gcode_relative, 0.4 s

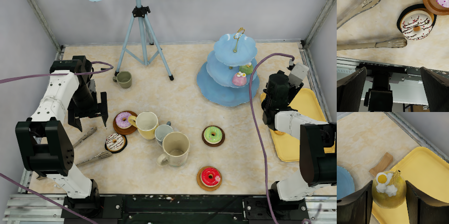R 412 -381 131, 76 -58 -30, -61 -79 -5, 44. L 249 308 144, -5 0 -100, 22 -98 -1, 79. Camera -172 9 979, 49 4 -87, 1 -100 -4

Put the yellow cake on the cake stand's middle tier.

T1 G91 G1 X-10.6 Y50.9 Z14.0 A0.8 B-1.0 C3.5 S42.0
T2 G91 G1 X0.0 Y0.0 Z0.0 A0.0 B0.0 C0.0 S79.7
